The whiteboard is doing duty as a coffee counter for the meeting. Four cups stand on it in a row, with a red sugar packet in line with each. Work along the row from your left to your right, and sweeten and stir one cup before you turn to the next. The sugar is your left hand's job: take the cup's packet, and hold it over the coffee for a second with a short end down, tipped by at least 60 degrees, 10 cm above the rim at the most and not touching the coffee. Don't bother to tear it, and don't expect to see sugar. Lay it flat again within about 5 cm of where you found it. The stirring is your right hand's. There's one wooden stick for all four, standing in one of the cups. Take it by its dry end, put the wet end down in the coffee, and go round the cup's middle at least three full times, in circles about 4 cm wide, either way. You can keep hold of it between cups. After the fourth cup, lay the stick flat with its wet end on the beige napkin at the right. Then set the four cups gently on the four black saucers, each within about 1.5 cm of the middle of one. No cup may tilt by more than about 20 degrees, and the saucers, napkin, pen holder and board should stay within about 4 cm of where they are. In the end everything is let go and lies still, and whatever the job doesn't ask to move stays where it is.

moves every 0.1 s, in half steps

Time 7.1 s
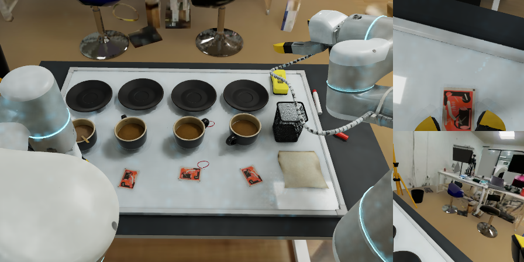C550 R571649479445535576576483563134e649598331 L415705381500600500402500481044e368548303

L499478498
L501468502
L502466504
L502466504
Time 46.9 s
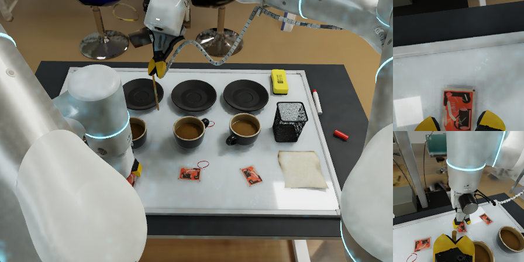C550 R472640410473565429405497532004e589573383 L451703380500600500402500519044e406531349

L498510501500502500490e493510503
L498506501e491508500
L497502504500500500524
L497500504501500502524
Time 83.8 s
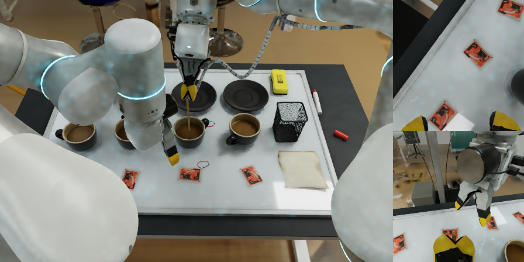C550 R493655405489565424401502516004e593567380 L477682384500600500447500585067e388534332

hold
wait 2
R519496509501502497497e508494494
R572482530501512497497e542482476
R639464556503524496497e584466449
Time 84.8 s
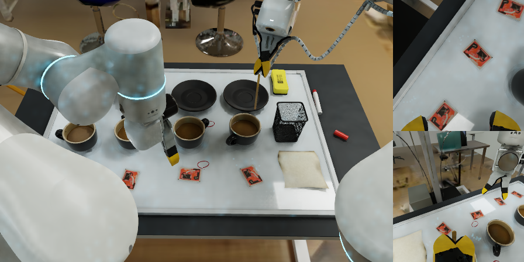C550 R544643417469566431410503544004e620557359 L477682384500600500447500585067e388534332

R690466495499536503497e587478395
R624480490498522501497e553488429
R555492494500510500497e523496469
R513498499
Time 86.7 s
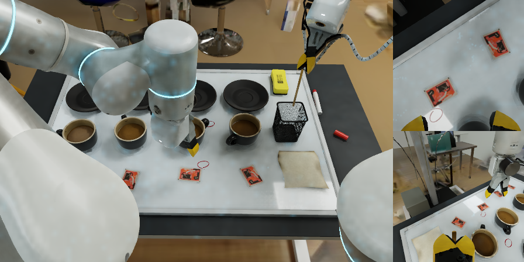C550 R565639416459565436417503556004e630554346 L489685391497600501419497559067e398538348

L561512518503474501500e543522557
L564514514503472501500e545524558
L571514511502472499500e548528559
L573514505502472499500e549530557
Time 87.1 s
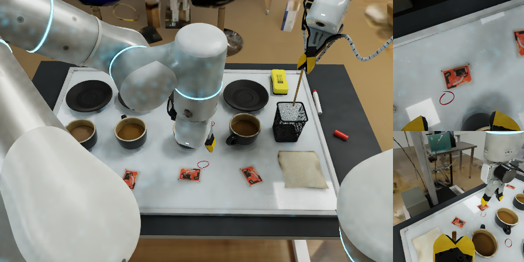C550 R565639416459565436417503556004e630554346 L500688394496600502407496537067e406543359

L573514501502468499500e552530555
L576514497501468497500e553532552
L576514493501470497500e552534549
L575512489501470497500e553534546
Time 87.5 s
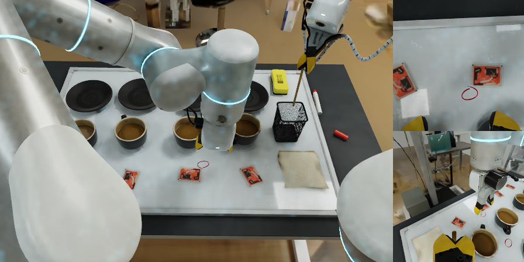C550 R565639416459565436417503556004e630554346 L513691394497600502401496510067e415549368

L575512487501472497500e554534543
L574512483501472497500e552536540
L572512479498472496500e550536536
L567510477498474496500e546532531
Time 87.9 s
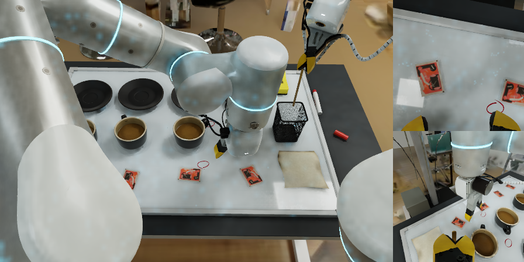C550 R565639416459565436417503556004e630554346 L525693391498600502401498486067e424555375

L560510476498476496500e543530526
L555508476498480496500e540528523
L547506478499480498500e536526521
L542506480499484498500e530522517
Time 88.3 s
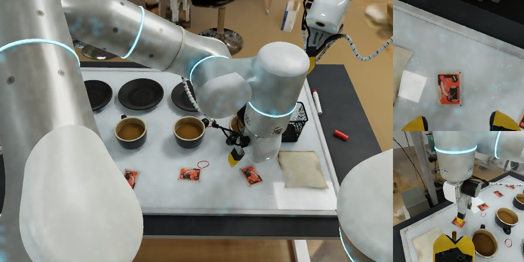C550 R565639416459565436417503556004e630554346 L534694387500600501405500469067e431560379

L536504483499488498500e526518512
L524504489499492498500e518514509
L516502492500496500500e511508506
L507500497e506504504
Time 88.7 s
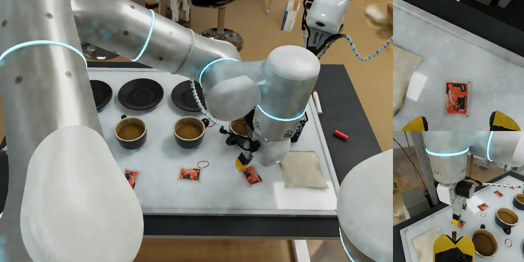C550 R565639416459565436417503556004e630554346 L538695384500600500407500463067e434562381

L506498499
hold
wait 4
L500514500
L499524498
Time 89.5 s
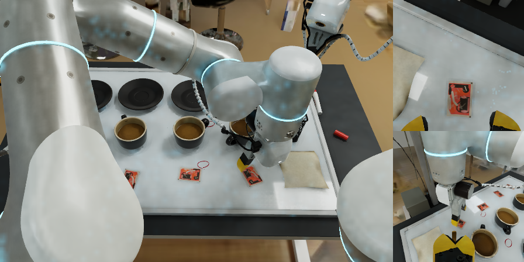C550 R565639416459565436417503556004e630554346 L539696385500600501407500463067e436563382

L497530495
L497530495
L500526496498502501500
L498524496
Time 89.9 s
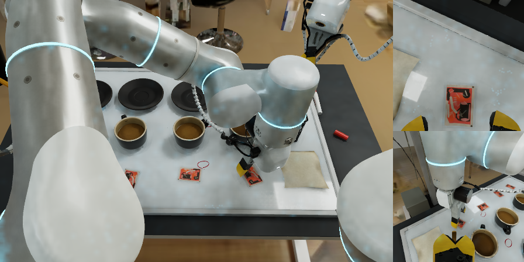C550 R565639416459565436417503556004e630554346 L540700384500600500407500464067e438565383

L498522496
L496514497
L499512498
L500512500
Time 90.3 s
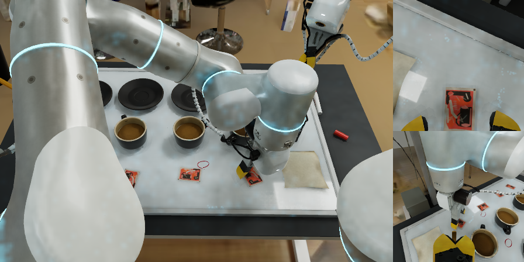C550 R565639416459565436417503556004e630554346 L540703384500600500407500464067e439566383

L497512499
L497510499
L497506499500500500470
L497502499500500500470
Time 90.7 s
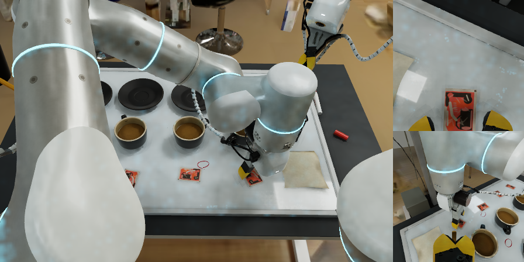C550 R565639416459565436417503556004e630554346 L540704384500600500407500464050e440567383

L497502499500500500483
L497502499500500500493
L497502499500500500493
L497502499500500500493
L497490499
L497476499
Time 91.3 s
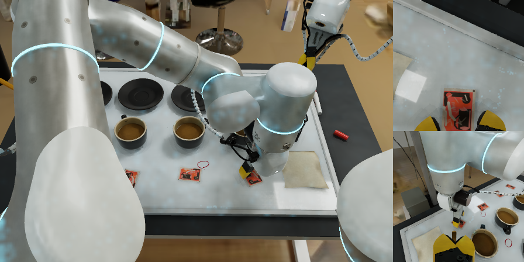C550 R565639416459565436417503556004e630554346 L539704383499600500407499464044e439566383

L500466500
L507462501
L505476502
L505488502
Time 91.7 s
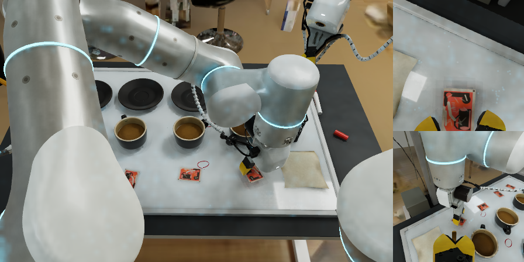C550 R565639416459565436417503556004e630554346 L539699384500600500407500464044e437564382

L503494501
L504494500
L504496500
hold
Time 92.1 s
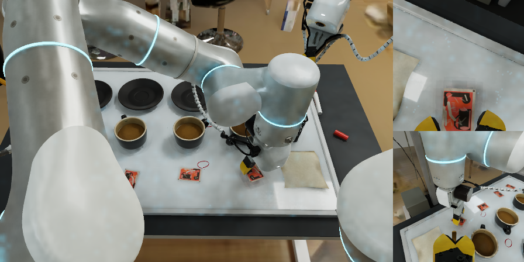C550 R565639416459565436417503556004e630554346 L539699384500600500407500464044e437564382

hold
hold
L500498500e497500499
L498496501493496499490e490500498
L495492503486492498490e483502497
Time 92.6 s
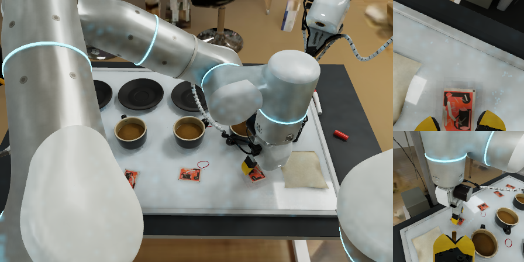C550 R565639416459565436417503556004e630554346 L540697383501600496407500463044e436565382

L490488511483486497504e472502493
L488484517478482495500e465504492
L487482519472480491490e458508491
L486480527468478489490e453510489
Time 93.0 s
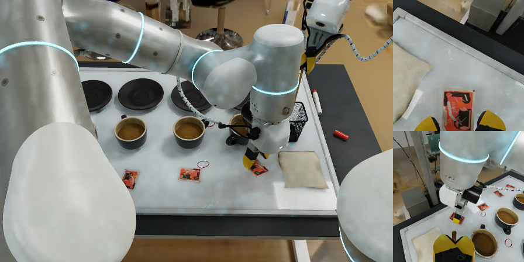C550 R565639416459565436417503556004e630554346 L541692383510597477411498454044e429566381

L486478531466476485504e448514487
L488474536465472481500e445520486
L488474545464470479490e444526484
L487474552464470475490e446530484
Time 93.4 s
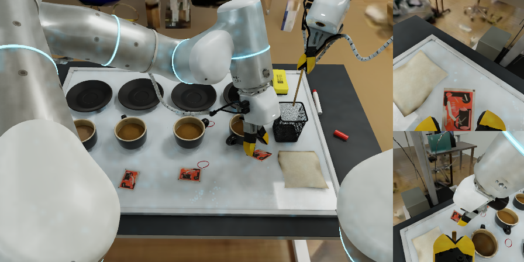C550 R565639416459565436417503556004e630554346 L543683389531584456420498440044e418571378

L488476559465470472504e446534484
L482480566467470471500e448538484
L482484570468470471490e452540483
L477488573472470469490e457540483
